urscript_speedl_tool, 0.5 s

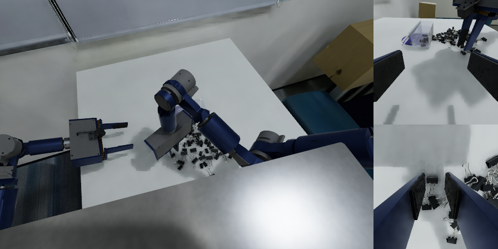R -55 618 264, -2 100 3, 72 -1 70, 25. L -219 570 302, 87 35 34, 36 0 -93, 86. Base. Head -14 58. Camera 655, 0 85 52, 100 0 0

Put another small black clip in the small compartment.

speedl(in_tool([-0.011, -0.011, 0.008, -0.01, -0.05, 0.11]), a=5) # right
rq_move(180) # right
speedl(in_tool([0.000, 0.000, 0.000, 0.00, 0.00, 0.00]), a=5) # left
rq_move(0) # left
set_base([0.000, 0.000, 0.000])
set_head([0.00, 0.00])
